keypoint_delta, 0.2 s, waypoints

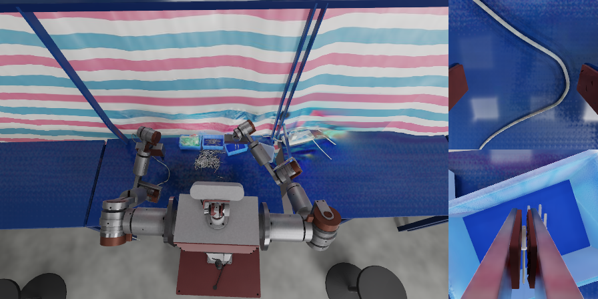R 85 1356 799, 1 93 36, 100 0 -4, 3. L -422 1314 654, -1 100 -2, 100 0 -5, 84. Camera 1421, 1 88 48, 100 -1 0

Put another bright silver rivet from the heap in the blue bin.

R500511500504499501495499501 L500500500
